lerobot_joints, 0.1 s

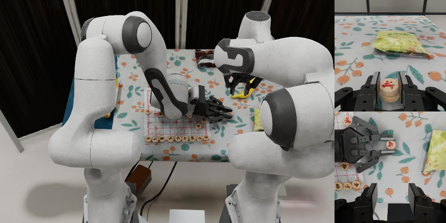R joints 2 -33 6 -162 5 129 -40, 334 -206 215, 0 0 -100, -1 -100 0, 38. L joints -1 43 -30 -128 -108 129 129, 379 -193 27, -1 -96 -28, -100 1 0, 22. Camera -521 33 1162, 62 2 -78, 2 -100 0
{"right_j1.pos": 1.6, "right_j2.pos": -33.0, "right_j3.pos": 6.3, "right_j4.pos": -161.8, "right_j5.pos": 4.7, "right_j6.pos": 128.9, "right_j7.pos": -40.4, "right_grip.pos": 45, "left_j1.pos": -1.3, "left_j2.pos": 42.9, "left_j3.pos": -29.6, "left_j4.pos": -127.8, "left_j5.pos": -108.1, "left_j6.pos": 129.2, "left_j7.pos": 129.1, "left_grip.pos": 26}

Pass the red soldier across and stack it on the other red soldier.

{"right_j1.pos": 1.6, "right_j2.pos": -33.0, "right_j3.pos": 6.3, "right_j4.pos": -161.8, "right_j5.pos": 4.7, "right_j6.pos": 128.9, "right_j7.pos": -40.4, "right_grip.pos": 45, "left_j1.pos": -1.4, "left_j2.pos": 42.9, "left_j3.pos": -29.5, "left_j4.pos": -127.8, "left_j5.pos": -108.1, "left_j6.pos": 129.1, "left_j7.pos": 129.1, "left_grip.pos": 59}
